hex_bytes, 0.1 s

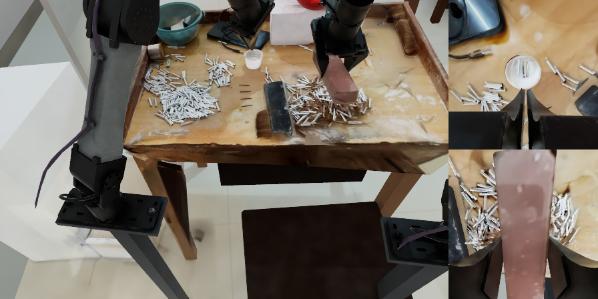R 216 477 595, -1 93 37, 100 -1 5, 50. L 35 480 720, 32 85 41, 72 7 -69, 3. Camera 559, -6 79 62, 100 8 0

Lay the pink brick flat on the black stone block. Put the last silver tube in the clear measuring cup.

7906E37DF8017FE7F9E727E9803807800800800FFF
